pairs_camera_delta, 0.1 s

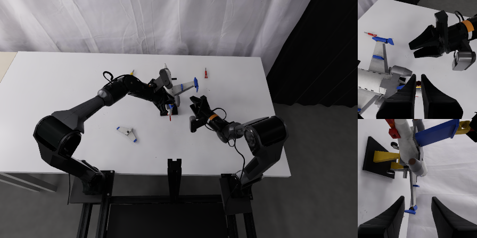R 64 -73 922, -56 -59 59, -6 -68 -73, 43. L -31 -78 838, 65 15 74, 33 83 -46, 8. Camera 918, 2 -49 -87

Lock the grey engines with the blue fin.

R: position x=+0 y=+0 z=+0 rotation rx=+0.0 ry=+0.0 rz=+0.1 grip=+1 | L: position x=-5 y=+2 z=-1 rotation rx=-0.7 ry=+4.1 rz=+7.4 grip=-2
